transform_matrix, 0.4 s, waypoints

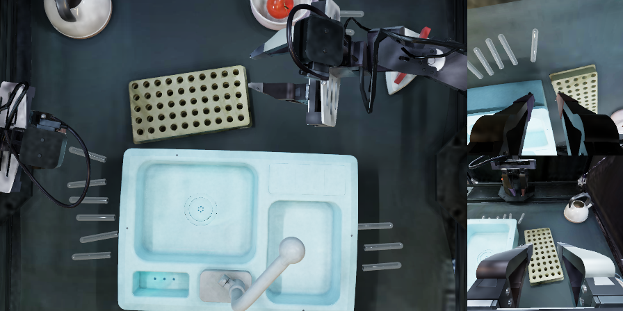R 140 -29 268, 4 86 -50, 100 -4 1, 32. L 50 279 149, 0 -38 -92, 99 -15 6, 24. Camera 3 1 875, 4 0 -100, 1 -100 0
right matrix: 0.017 0.999 0.042 0.140 0.501 -0.045 0.864 -0.029 0.865 0.006 -0.501 0.268; gripper: 0.032
left matrix: 0.155 0.988 -0.004 0.050 0.913 -0.145 -0.380 0.279 -0.376 0.055 -0.925 0.149; gripper: 0.024

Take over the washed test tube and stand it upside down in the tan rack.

right matrix: 0.017 0.999 0.041 0.140 0.501 -0.044 0.864 -0.029 0.865 0.006 -0.501 0.268
left matrix: 0.290 0.952 -0.098 0.051 0.894 -0.306 -0.328 0.315 -0.343 0.007 -0.939 0.151; gripper: 0.025
